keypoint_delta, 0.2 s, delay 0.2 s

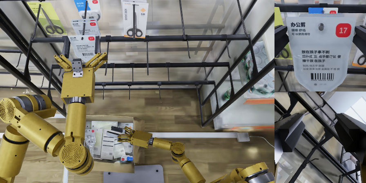R -160 1311 255, -94 19 27, -32 -71 -63, 43. L -181 661 425, -5 18 98, 100 0 5, 83. Camera 1909, -1 94 35, 100 1 0

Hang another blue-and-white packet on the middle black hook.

R500500500501503503499497497 L499503505486500500513501501
